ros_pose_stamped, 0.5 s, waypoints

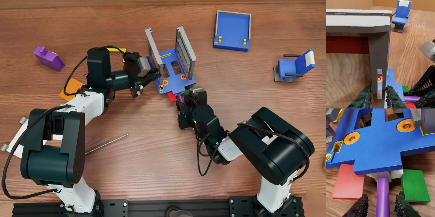R 338 -27 29, 78 40 -48, 30 -92 -26, 24. L 391 54 145, 30 -92 -26, -95 -31 0, 12. Camera 18 46 899, 33 -1 -95, -3 -100 0
right_pose: {position: {x: 0.3380, y: -0.0274, z: 0.0285}, orientation: {x: -0.859, y: -0.071, z: -0.470, w: 0.192}}
right_gripper: {position: 0.0237}
left_pose: {position: {x: 0.3910, y: 0.0543, z: 0.1451}, orientation: {x: 0.641, y: -0.467, z: 0.493, w: 0.357}}
left_gripper: {position: 0.0118}

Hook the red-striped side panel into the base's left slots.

right_pose: {position: {x: 0.3381, y: -0.0274, z: 0.0286}, orientation: {x: -0.858, y: -0.071, z: -0.471, w: 0.191}}
right_gripper: {position: 0.0000}
left_pose: {position: {x: 0.3894, y: 0.0545, z: 0.1431}, orientation: {x: 0.643, y: -0.466, z: 0.491, w: 0.358}}
left_gripper: {position: 0.0002}
